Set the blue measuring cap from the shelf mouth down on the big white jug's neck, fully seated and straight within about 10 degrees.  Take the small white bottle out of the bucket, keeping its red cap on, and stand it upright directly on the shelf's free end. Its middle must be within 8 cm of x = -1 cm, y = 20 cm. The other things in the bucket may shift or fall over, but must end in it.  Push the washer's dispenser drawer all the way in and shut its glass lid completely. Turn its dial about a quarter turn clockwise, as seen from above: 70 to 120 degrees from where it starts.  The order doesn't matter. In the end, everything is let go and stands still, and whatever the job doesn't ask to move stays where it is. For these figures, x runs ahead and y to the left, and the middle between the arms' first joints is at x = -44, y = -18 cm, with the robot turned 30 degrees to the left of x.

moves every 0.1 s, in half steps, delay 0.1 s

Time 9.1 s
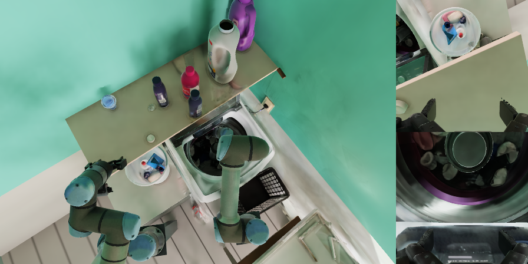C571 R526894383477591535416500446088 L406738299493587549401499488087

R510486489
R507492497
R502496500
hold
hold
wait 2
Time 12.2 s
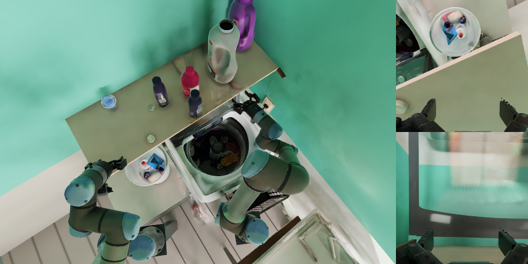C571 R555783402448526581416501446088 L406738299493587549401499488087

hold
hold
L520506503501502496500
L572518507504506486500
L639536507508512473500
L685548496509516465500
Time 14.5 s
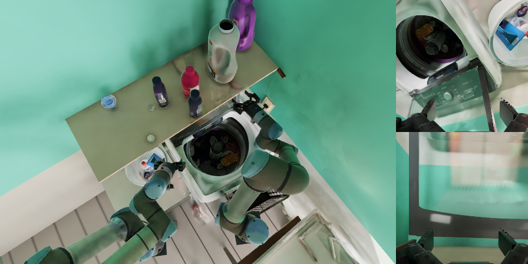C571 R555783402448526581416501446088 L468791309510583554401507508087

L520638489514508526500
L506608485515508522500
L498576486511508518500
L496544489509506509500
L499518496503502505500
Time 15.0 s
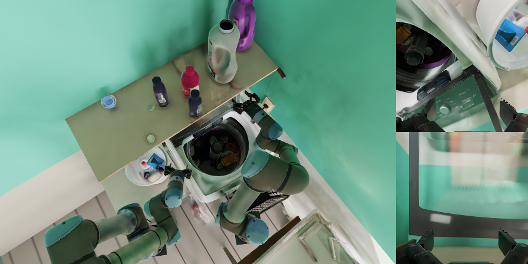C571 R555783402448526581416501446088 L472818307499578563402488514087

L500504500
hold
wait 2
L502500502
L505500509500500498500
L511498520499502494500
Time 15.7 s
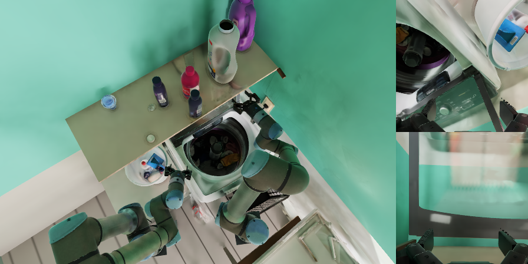C571 R555783402448526581416501446088 L472819307499577564402486514087

L519496531498502488500
L524494542498502484500
L526494555499504482500
L524492568503506480500
L520490580505508479500
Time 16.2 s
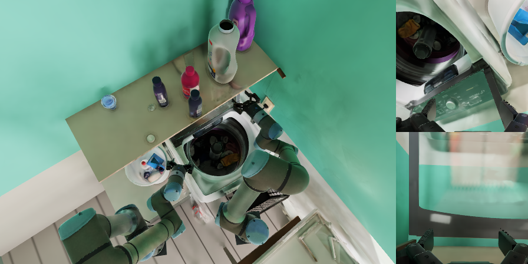C571 R555783402448526581416501446088 L476818316508577563401498516087

L512488591512508477500
L503486600516508478500
L490484606521510481500
L476482606525510484500
L462484603528512486500
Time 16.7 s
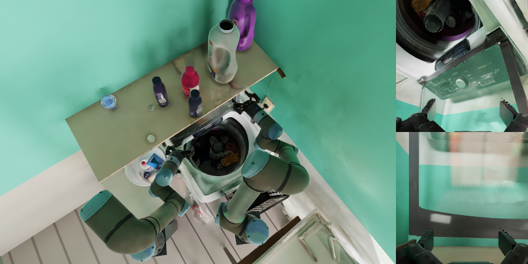C571 R555783402448526581416501446088 L478815338525566570404512524087

L449484595532510489500
L436486585534510491500
L429488570535508495500
L426492558535506499500
L429494544534506503500
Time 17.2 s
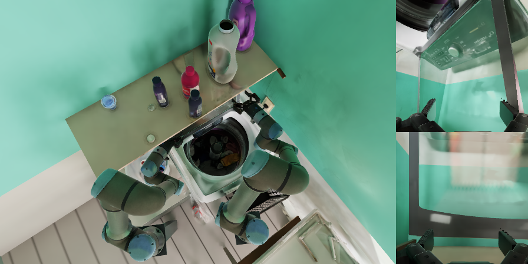C571 R555783402448526581416501446088 L464811359536543583407511534087

L432496532530504505500
L442500521524504504500
L458500512518502503500
L475502506512502504500
L490500502
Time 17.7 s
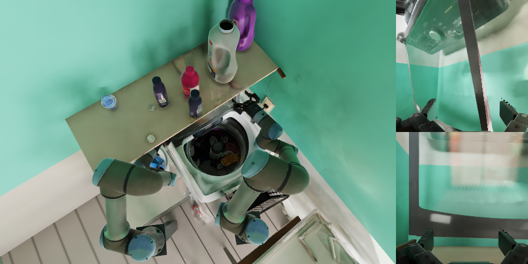C571 R555783402448526581416501446088 L451810365537527589408501538087

hold
hold
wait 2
L505502509
L509506520
L512510526
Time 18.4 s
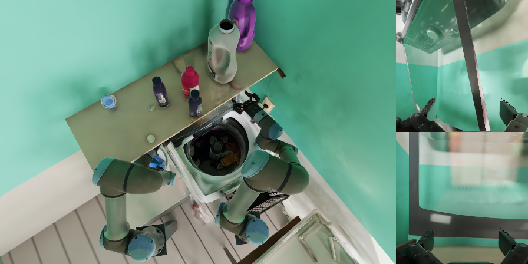C571 R555783402448526581416501446088 L451810366537526589408499538087

L514510528
L514510528
L514510528
L512510526
L512510526
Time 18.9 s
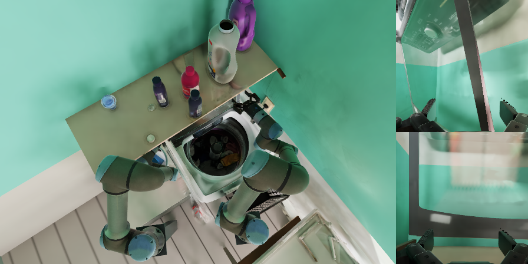C571 R555783402448526581416501446088 L454812372537526589408499539087

L513508522
L516508517
L518502499
L518500487
L518496476
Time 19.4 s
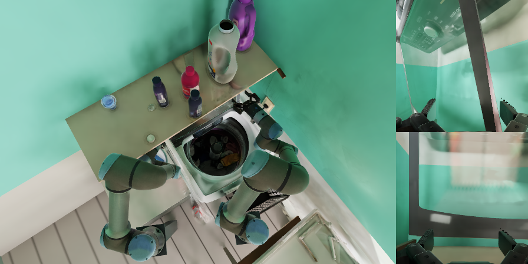C571 R555783402448526581416501446088 L457813376537526589408499539087

L518494476
L522492473
L522494473
L524494473
L524494475
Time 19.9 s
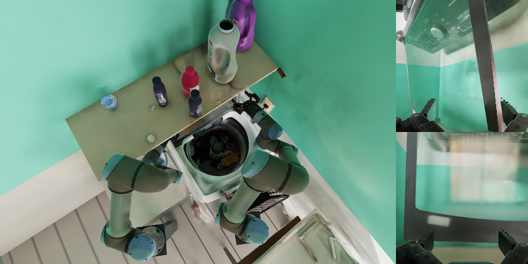C571 R555783402448526581416501446088 L460812370536526589407499538088

L524496473
L524496473
L524496473
L522496475
L522496473
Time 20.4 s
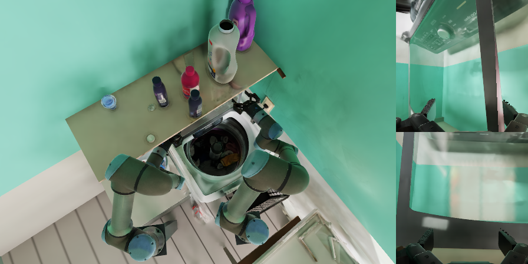C571 R555783402448526581416501446088 L465812365536526589407499538088

L522496473
L522498475
L520498475
L520498475
L520498475
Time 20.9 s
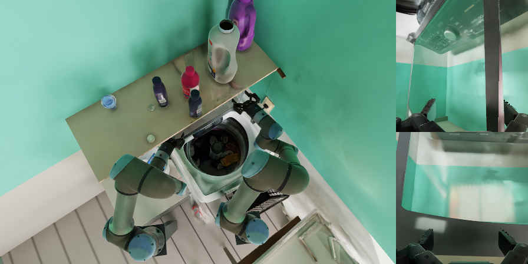C571 R555783402448526581416501446088 L469811359537526589408499538088

L518498476
L518498474
L516498474
L516498474
L511498483
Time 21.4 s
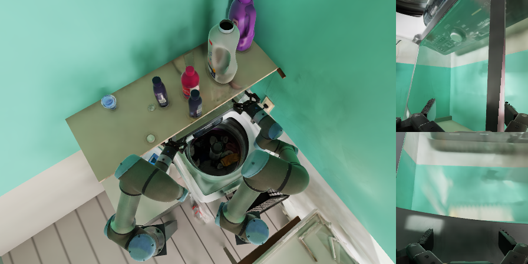C571 R555783402448526581416501446088 L473811353537526589408499538088

L505498493
L493492495
L484486487
L478482483
L480482483
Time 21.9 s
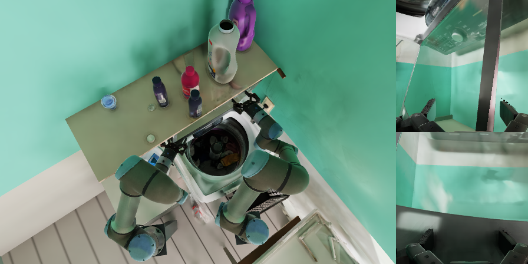C571 R555783402448526581416501446088 L472810350537526589408499538088

L480482483
L480482483
L478480483
L478480484
L478482484
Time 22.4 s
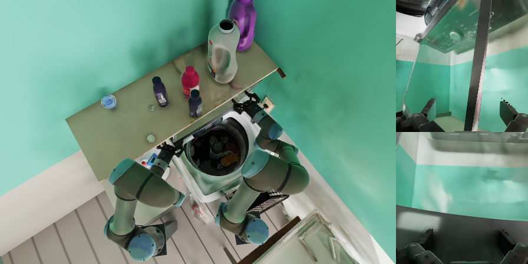C571 R555783402448526581416501446088 L467806347537526589408500538088

L480484483
L488490488
L495494495
hold
hold
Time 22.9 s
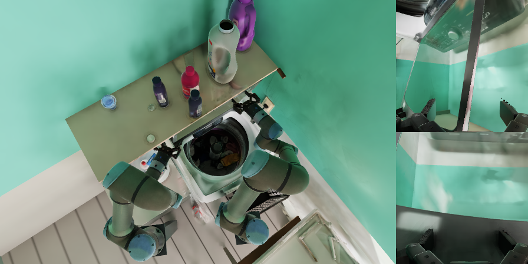C571 R555783402448526581416501446088 L464804344537526589408500538088

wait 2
L498516498492498499500
L491558493476490498500
L479614479456480497500
L466658460439470501500
L449680439432462506500
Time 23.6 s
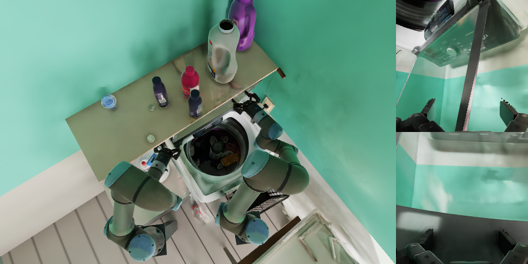C571 R555783402448526581416501446088 L462817342530542586405507530088

L433674423435456512500
L426650416445458516500
L431614423459464518500
L451570448476478512500
L475530476489490506500
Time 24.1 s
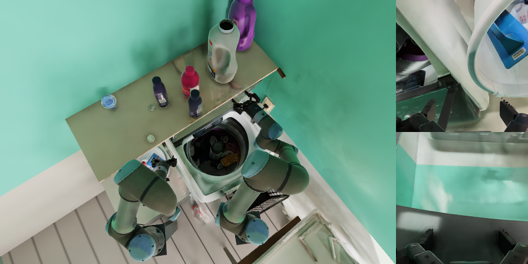C571 R555783402448526581416501446088 L447850325501577564400504497088

L493508493
hold
hold
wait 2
L496504501498496500500
L481514503494486497500
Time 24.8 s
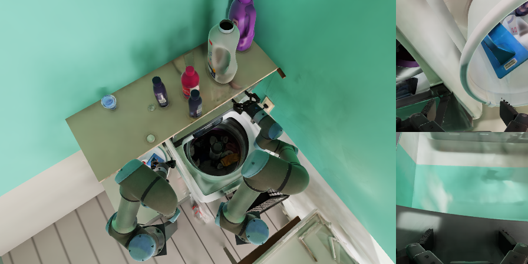C571 R555783402448526581416501446088 L445853323498579561400502494088

L465528505489472492500
L446540506485456490500
L433548504480444487500
L421550500479436489500
L414550495477432488500
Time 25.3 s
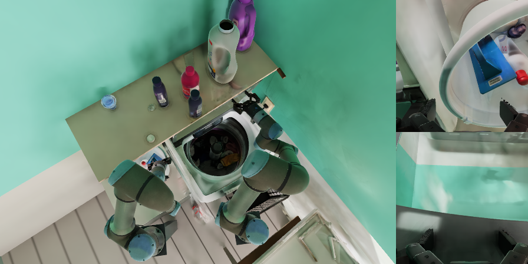C571 R555783402448526581416501446088 L435861324486586550407506464088

L413546489479428489500
L413536485481428489500
L422528480485434494500
L432520479486444496500
L448514482490456498500
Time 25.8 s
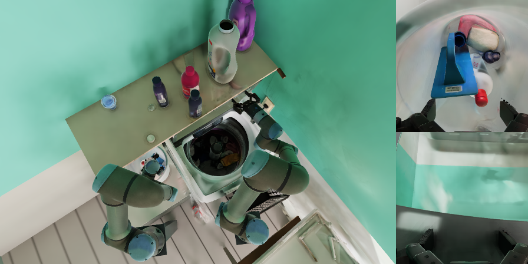C571 R555783402448526581416501446088 L415870321472593524440503420088

L467508489494472499500
L486504496498488500500
L496500499
hold
hold
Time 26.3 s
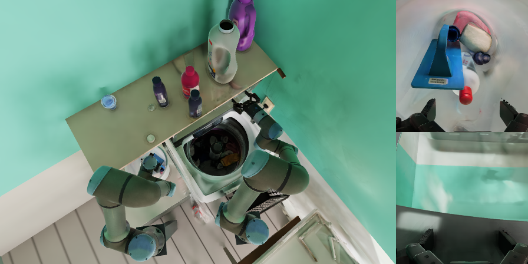C571 R555783402448526581416501446088 L410872319470594516454500411088

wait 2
R507502495
R525512482496502497500
R553528460491502493500
R574540439487502490500
R583548420488500488500
R582552403487500490500
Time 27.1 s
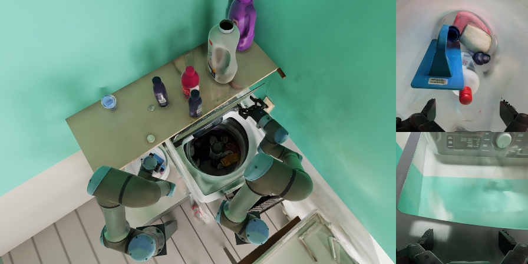C571 R565789394450533580416502446088 L410872319470594516454500411088

R573554394489500492500
R561550392490500497500
R546544398494500499500
R532536410
R521528430
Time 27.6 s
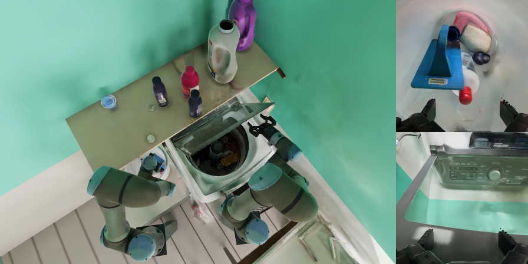C571 R580800370451541577416501446088 L410872319470594516454500411088

R500500500
R500500500
R491484533
R496496512
R497496510
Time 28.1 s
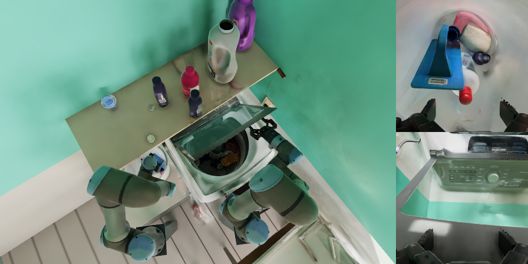C571 R580801368451541577416501446088 L410872319470594516454500411088

R497498508
hold
hold
R507508495
R525532480496500497500
R547562457493502495500
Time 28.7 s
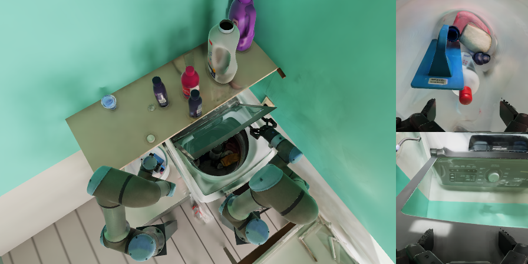C571 R581801369451541577416501446088 L410872319470594516454500411088

R563588435489504492500
R565600419487502490500
R557604408487500492500
R541596405489498494500
R526580411492498499500
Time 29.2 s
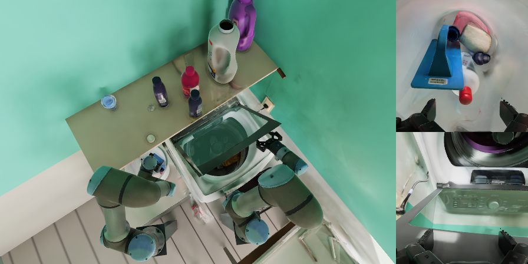C571 R593821352455551573415502447088 L410872319470594516454500411088

R513560429
R505536454
R501516480
R499504496
hold
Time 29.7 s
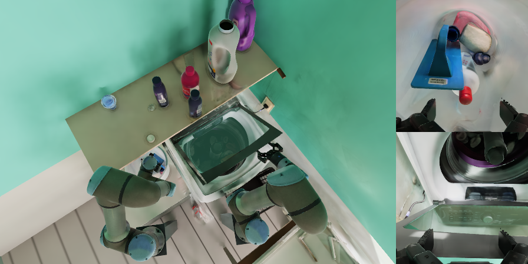C571 R596832340455553572416500446088 L410872319470594516454500411088

hold
hold
R504514499498498500500
R517548493496500497500
R533594485491500493500
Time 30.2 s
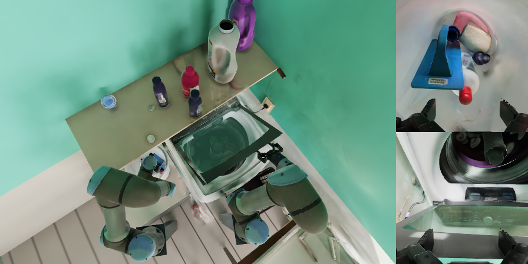C571 R597833340454553571416500446088 L410872319470594516454500411088

R541634472487502490500
R536660461485500490500
R527666454485500492500
R515654452485500492500
R505626456489500494500
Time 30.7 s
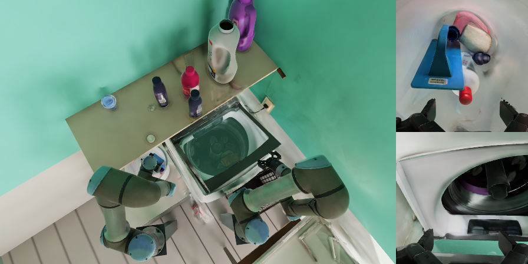C571 R604865332459564565416501446088 L410872319470594516454500411088

R499582469492500497500
R498536486
R500508498
hold
hold
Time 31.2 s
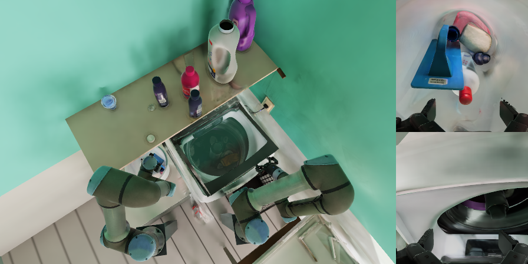C571 R604879327460567562416500446088 L410872319470594516454500411088

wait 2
R500510500
R500522500498500498500
R500530500
R500532500496500497500
R500532500
R500532500496498497500
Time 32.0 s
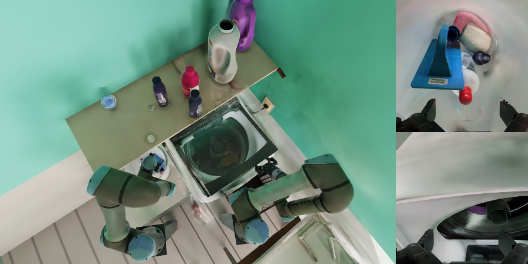C571 R604884327461569561416500446088 L410872319470594516454500411088

R500530500
R500530500
R500526498498500500500
R503524494
R505520491
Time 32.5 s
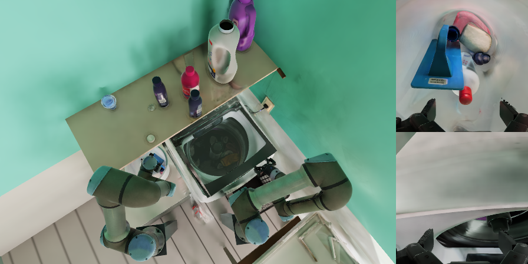C571 R605891327462571559416500446088 L410872319470594516454500411088

R508518489
R510508485
R513504484
R513500482
R513498482
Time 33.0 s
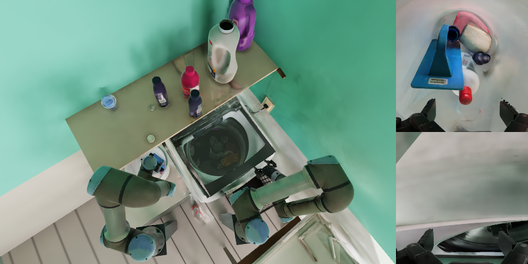C571 R607894323462571559416500446088 L410872319470594516454500411088

R511494481
R511492483498500498500
R508482489495500495500
R503474494491500495500
R500468498489500494500
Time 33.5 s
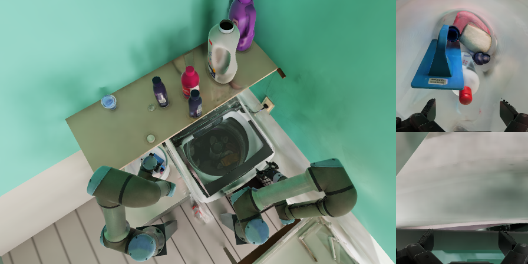C571 R609892320463573558416501446088 L410872319470594516454500411088

R500470498489500494500
R501470496489500492500
R501470496489500492500
R501470496489500494500
R500468498489502494500
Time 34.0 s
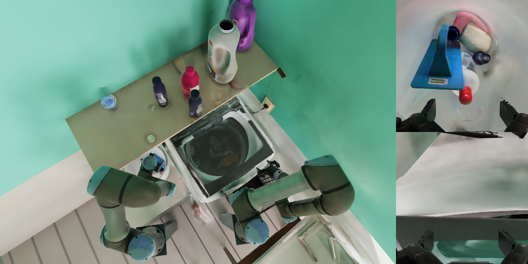C571 R609885320467579551416501445088 L410872319470594516454500411088

R500480498492502497500
R500492500
hold
hold
hold
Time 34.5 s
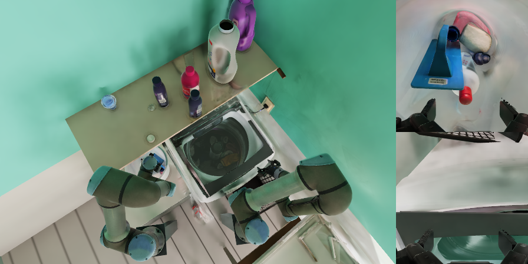C571 R609881320469582548416500446088 L410872319470594516454500411088

hold
R497502506500498498500
R491500531499494496500
R482498566497488493500
R466492604495482491500
R443484635498478488500
R413472659502476486500
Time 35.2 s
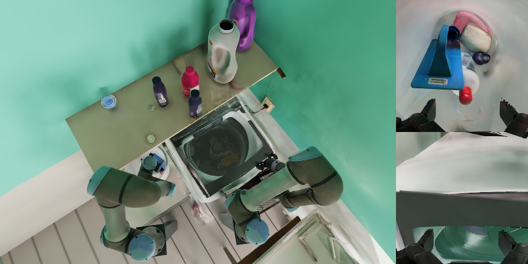C571 R605881333469584544421503439088 L410872319470594516454500411088

R385460669504476486500
R359450667506478489500
R343442652507480491500
R343442628509482495500
R366448595509486497500
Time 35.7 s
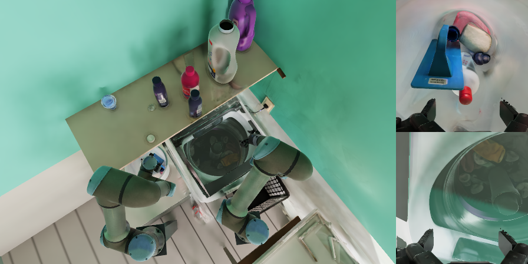C571 R575871370469585542433512426088 L410872319470594516454500411088

R410464557506492499500
R460482524
R491494507
hold
hold
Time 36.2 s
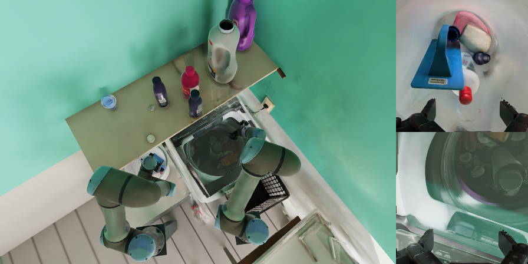C571 R560865380467584543437515424088 L410872319470594516454500411088

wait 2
R492500513499496496500
R465504543497488491500
R421508581495478483500
R376508608495470477500
R336500617494464471500
R313490609496462471500
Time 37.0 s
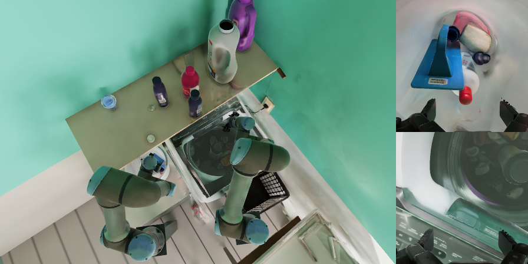C571 R544866395472589537451520415088 L410872319470594516454500411088

R308482588498464471500
R333480561499470478500
R386486533500480486500
R448496512499492494500
R488504500
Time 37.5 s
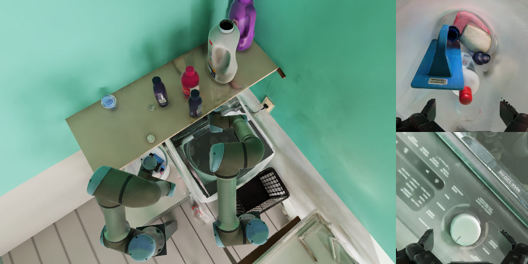C571 R509861412480593530476526406088 L410872319470594516454500411088

R500504498
hold
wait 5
R497512504500500500495
R493522509500500500495
R490528513500500500489
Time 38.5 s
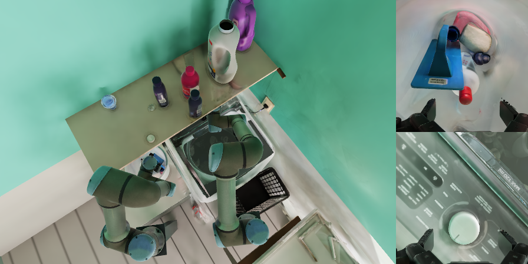C571 R508863412481594530476525406085 L410872319470594516454500411088

R490526513502500500494
R494524511502500500493
R495522509
R495520509
R495520509
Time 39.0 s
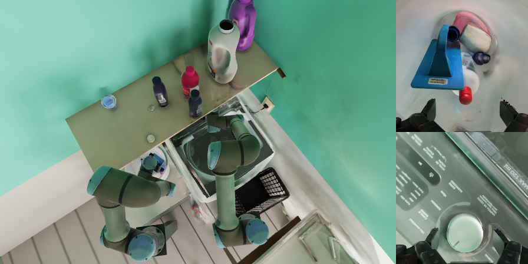C571 R506869414481593530476525406076 L410872319470594516454500411088

R497518510
R497520510
R497512506500500500460
R499504504500500500460
R500498502500500500460
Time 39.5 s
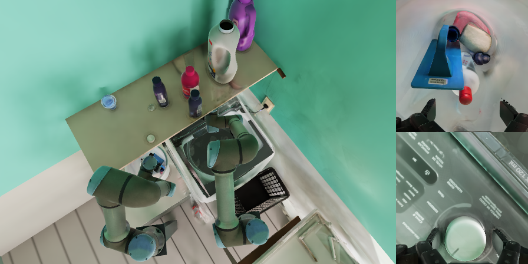C571 R505874415481593530476525406066 L410872319470594516454500411088

R500496502500500500475
R500498500500500500479
R500498500500500500479
R500498500500500500479
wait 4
R500498500492536511490
R500498500486570522490
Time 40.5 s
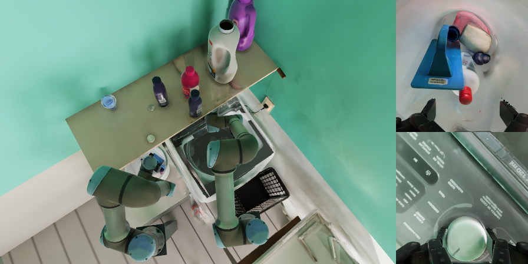C571 R505873416481593530474525407055 L410872319470594516454500411088

R500498500481596531490
R500498500481596531490
R500498502479596531490
R502498502479594529490
R502498502481594530490
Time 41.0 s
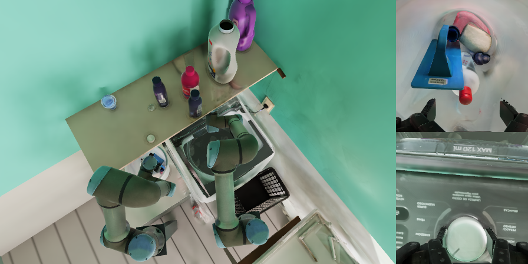C571 R505873415480593530415499447055 L410872319470594516454500411088

R502498502481596530490
R504498503481596530490
R504498503481596530490
R504498503489560519490
R504498501495526507490
